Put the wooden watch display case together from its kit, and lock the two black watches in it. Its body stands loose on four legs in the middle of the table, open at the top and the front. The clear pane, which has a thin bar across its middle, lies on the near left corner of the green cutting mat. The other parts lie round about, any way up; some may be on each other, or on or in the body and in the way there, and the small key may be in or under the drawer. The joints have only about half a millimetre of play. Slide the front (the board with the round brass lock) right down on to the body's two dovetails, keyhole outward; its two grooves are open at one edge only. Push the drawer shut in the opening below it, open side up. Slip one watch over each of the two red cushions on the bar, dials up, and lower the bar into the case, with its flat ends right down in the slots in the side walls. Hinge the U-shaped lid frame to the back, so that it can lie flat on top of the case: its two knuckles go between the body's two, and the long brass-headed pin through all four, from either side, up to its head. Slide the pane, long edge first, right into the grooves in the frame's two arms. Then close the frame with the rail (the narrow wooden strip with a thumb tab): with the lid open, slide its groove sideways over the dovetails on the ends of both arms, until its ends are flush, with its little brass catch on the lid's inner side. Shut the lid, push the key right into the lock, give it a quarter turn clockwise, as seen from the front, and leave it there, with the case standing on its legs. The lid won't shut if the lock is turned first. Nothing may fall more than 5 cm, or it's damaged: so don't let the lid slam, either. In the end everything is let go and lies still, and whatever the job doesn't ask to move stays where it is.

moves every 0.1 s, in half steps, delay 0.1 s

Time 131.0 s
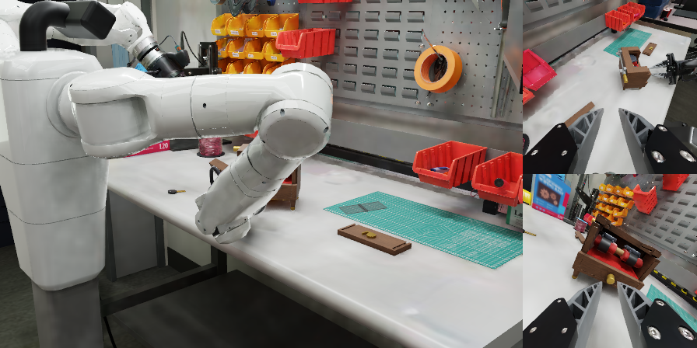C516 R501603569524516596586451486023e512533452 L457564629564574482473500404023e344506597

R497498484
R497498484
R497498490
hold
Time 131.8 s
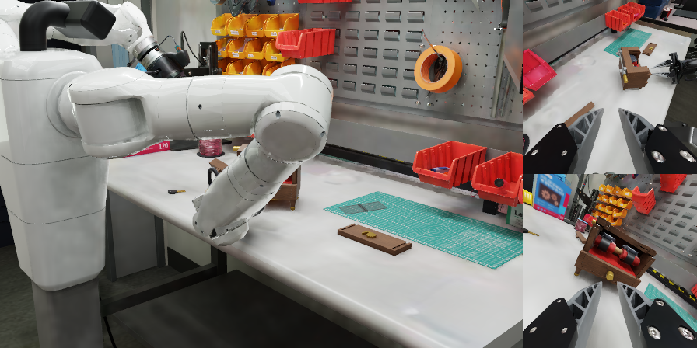C516 R500603566525516596586451486023e511533448 L457564629564574482473500404023e344505597

hold
R517488477494498504500 L521498481500504500540
R533476456488498509500 L544494459500508498540
R549462447489502511500 L553494445502510498533
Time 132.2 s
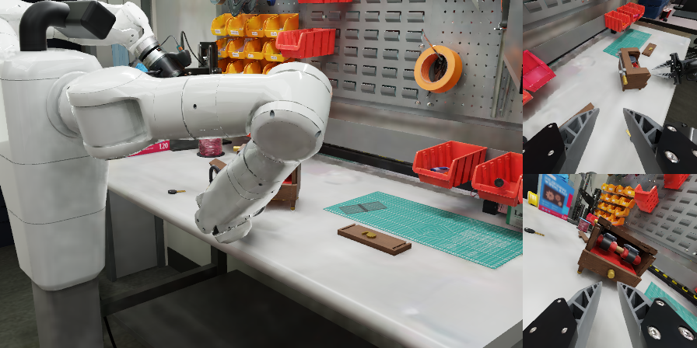C516 R501602563522520595588453490023e508533441 L460563626565574481472499404047e345505597

R530468470494502506500 L532498464502506500513
R534462472496504506500e380620371 L532498464500506500500
R536468458490500509500e350642375 L544496457500508500500
R559452442491506513500e360610406 L553494445502510500500
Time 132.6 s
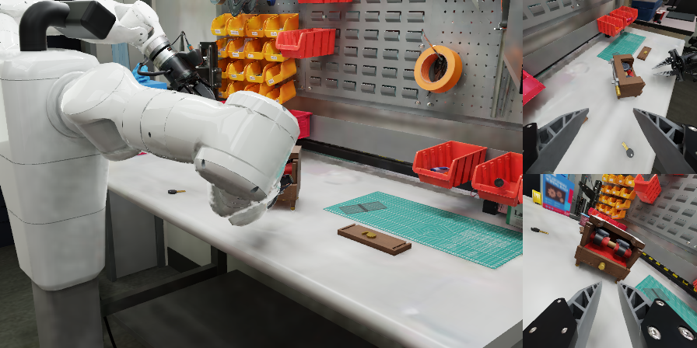C516 R506598555519530594590458496023e492541416 L468562618564574478468500405069e350502598

R546462461496506506500 L532496466502506500500
R536468466494502504500 L532498464500508500500
R533474454489500511500 L543496455500508498500
R549462445488502509500 L553492447502510498500
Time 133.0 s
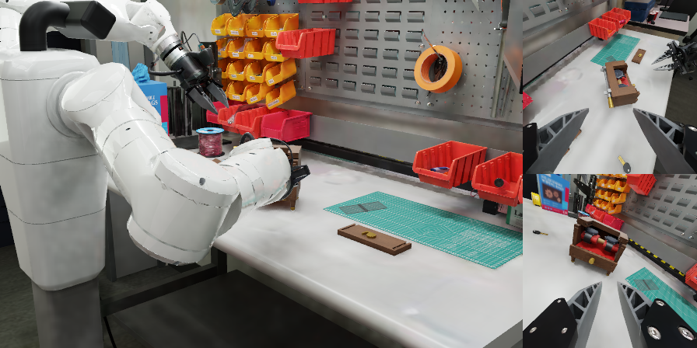C516 R513592546517537591593464497023e475553405 L476561610563573476463501407069e356499598

R534474466492502504500 L532496466502506500500
R536474466492502506500 L532498466500506500500
R533474454489500511500 L544496457500508498500
R551462445488502509500 L553494447502510498500
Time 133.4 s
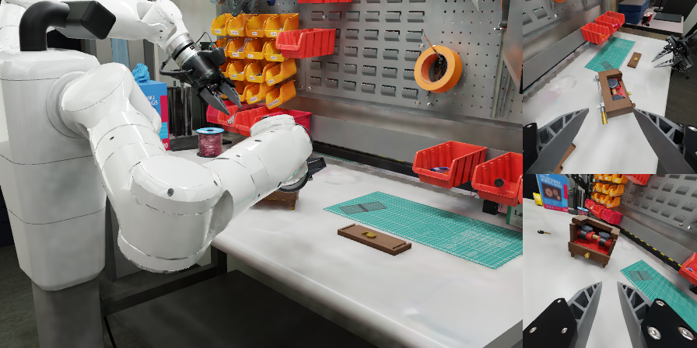C516 R519588538514546588595470500023e472555404 L484560602563573473459502409069e363496598

R534472466494502504500e504486498 L534496466
R534472468494502504500e510480499 L532500466500506500500
R531476454487498511500 L544502457500508500500
R547466445487500511500 L553504447502510498500e548502501
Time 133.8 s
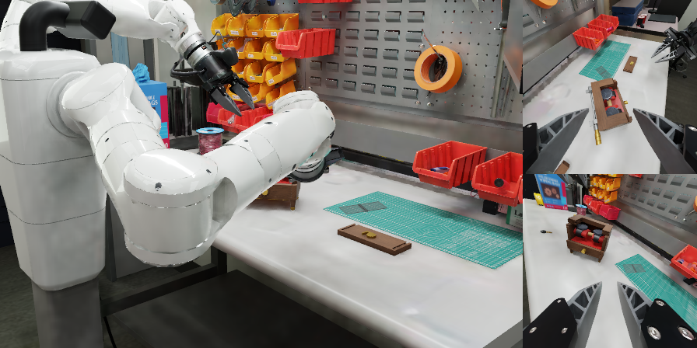C516 R525582529511552584597476503023e472552404 L492560594562573470454502411069e370495597

R534474466492502504500 L534502468e528506504
R532474466492502506500 L532510466500506500500
R533472456489500511500 L544516459500506500500
R549464447488502509500 L551522447500508498500
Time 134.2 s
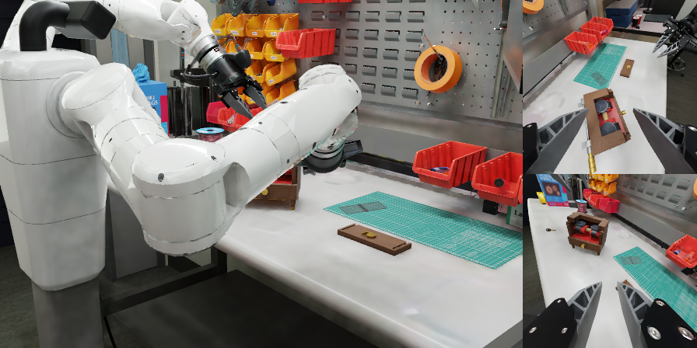C516 R532576520506561579599484505023e477549405 L502562585561573468450503414069e378495597

R532476466492500504500 L530514468
R530476466492500506500 L528522468500506500500
R533474454489500511500 L538530462500508500500
R547464445487502511500 L545540451500508500500
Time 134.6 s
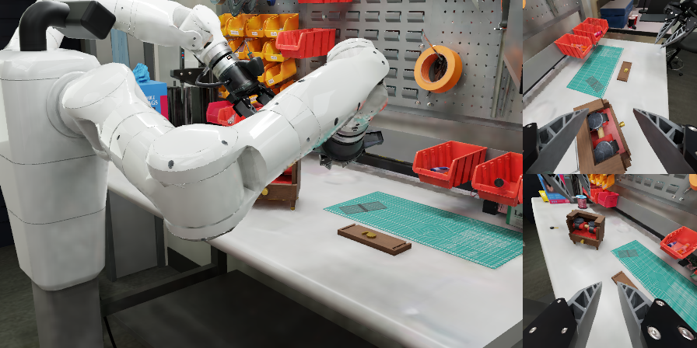C516 R538572513502566575599489507023e481546407 L508566579560572466447504416069e386495597

R530478466492502506500 L528524472
R528476468492502506500 L526526470500506498500
R531474454489500511500 L538534466500506498500
R545462447489500511500 L541546455500508500500
